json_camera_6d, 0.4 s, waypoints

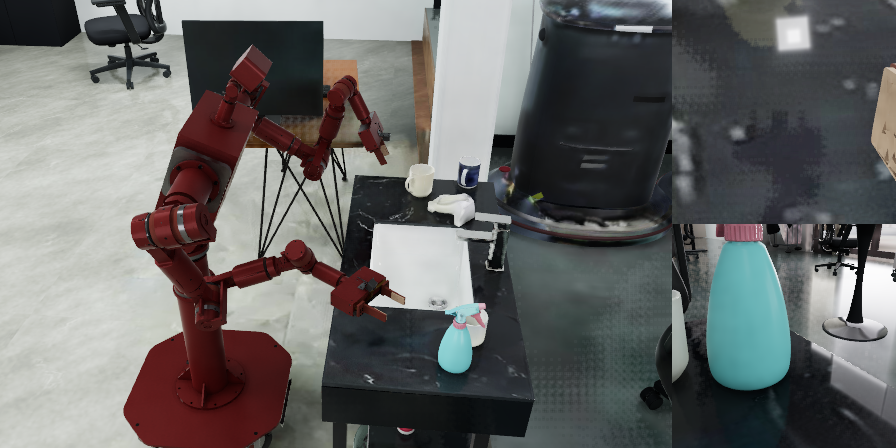R 139 211 1616, 77 36 -52, -63 43 -64, 74. L 164 -230 2197, 44 78 44, -18 56 -81, 57. Base. Camera 1193, 0 -83 -56
{"right": {"position": [0.139, 0.211, 1.616], "rotation": [0.003, -0.827, -0.562, -0.634, 0.433, -0.641], "gripper": 0.074}, "left": {"position": [0.164, -0.230, 2.197], "rotation": [0.879, -0.277, -0.387, -0.179, 0.561, -0.808], "gripper": 0.057}, "base": [0.000, 0.000, 0.000]}

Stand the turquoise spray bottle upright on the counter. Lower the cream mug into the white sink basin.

{"right": {"position": [0.140, 0.211, 1.616], "rotation": [0.000, -0.828, -0.561, -0.631, 0.435, -0.643], "gripper": 0.074}, "left": {"position": [0.163, -0.231, 2.198], "rotation": [0.879, -0.276, -0.389, -0.180, 0.563, -0.806], "gripper": 0.056}, "base": [0.020, -0.001, -0.003]}
